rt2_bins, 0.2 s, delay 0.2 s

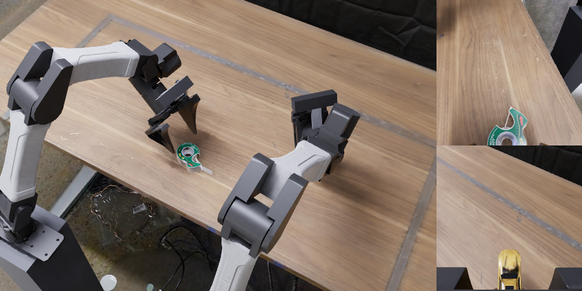R 492 -219 95, 67 55 -49, 66 -75 5, 25. L 362 38 62, -18 -78 -60, -97 22 -1, 73. Camera -227 -387 1080, 50 27 -82, 48 -88 0

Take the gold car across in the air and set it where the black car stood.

0 136 124 116 127 129 122 255 128 128 128 128 128 128 2
